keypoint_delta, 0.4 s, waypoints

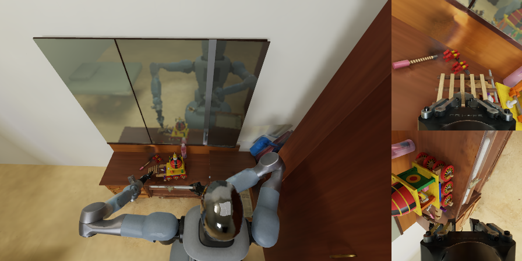R -46 1160 450, -67 65 35, 17 61 -78, 26. L -379 1247 617, 26 56 79, 87 -50 7, 8. Camera 1340, 0 75 66, 100 0 0

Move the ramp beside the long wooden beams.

R500500500499498503501503496 L500514502485504502498496502
